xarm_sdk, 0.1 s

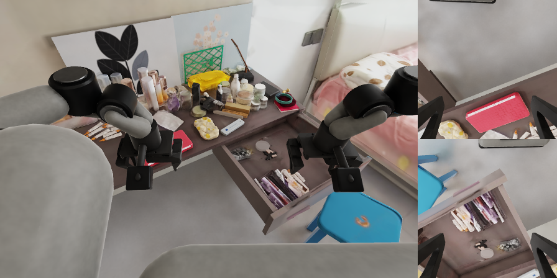R 351 -184 202, -1 0 -100, 2 100 0, 89. L 361 186 204, 2 0 -100, -4 100 0, 89. Base. Camera 67 60 606, 69 0 -72, -1 -100 -1
right.set_servo_cartesian([350.9, -184.0, 202.0, -180.0, -0.6, 178.9])
right.set_gripper_position(842)
left.set_servo_cartesian([361.1, 186.4, 204.0, -179.9, 1.0, -177.7])
left.set_gripper_position(840)
base.move(0.0, 0.0, 0.0)

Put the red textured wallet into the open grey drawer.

base.move(8.3, -4.8, 0.7)
